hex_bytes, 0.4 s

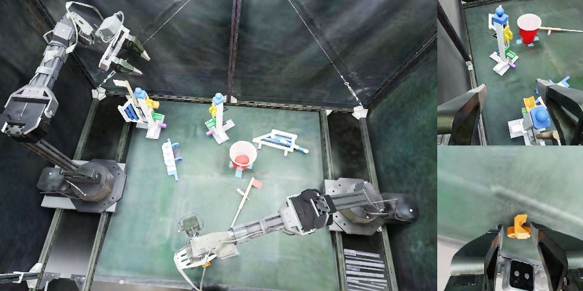R -41 958 11, 2 100 -10, 93 2 37, 32. L -232 644 576, 82 53 -23, -28 0 -96, 60. Camera 984, 1 91 42, 100 -1 0

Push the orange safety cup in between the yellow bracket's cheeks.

80F8058217FA7FF8007C2800800800800800800005
